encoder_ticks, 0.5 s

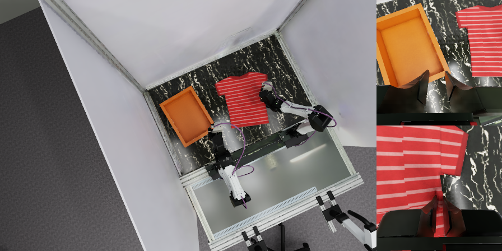R joints 26 101 49 -5 36 26, 361 -226 23, 65 -33 -68, -26 -94 21, 12. L joints -4 53 52 -33 11 7, 285 262 227, 81 -23 -54, -28 -96 0, 33. Camera 289 420 1354, 7 -2 -100, -42 -91 -1
2349,3193,2603,1988,2456,2344,12,2007,2649,2642,1675,2174,2123,33

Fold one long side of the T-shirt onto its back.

2363,3149,2689,1823,2462,2358,0,2007,2649,2642,1675,2174,2123,34
